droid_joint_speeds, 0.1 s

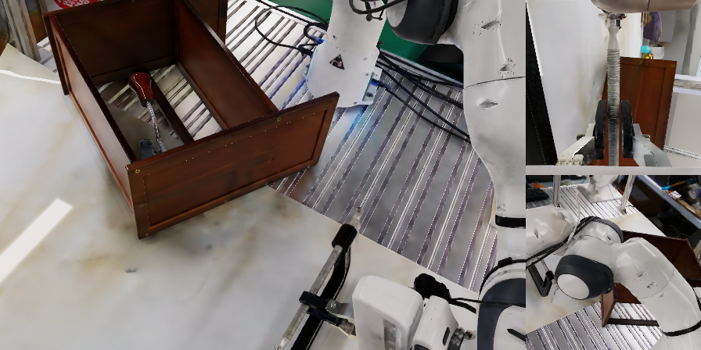R joints 37 57 0 -70 -50 74 94, 580 189 130, -2 -94 -34, 1 -34 94, 12. Camera 886 203 776, -57 -22 -79, -49 86 11

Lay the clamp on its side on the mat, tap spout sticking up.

[0.11, 0.15, 0.10, 0.32, -0.08, 0.21, -0.16, 1.00]
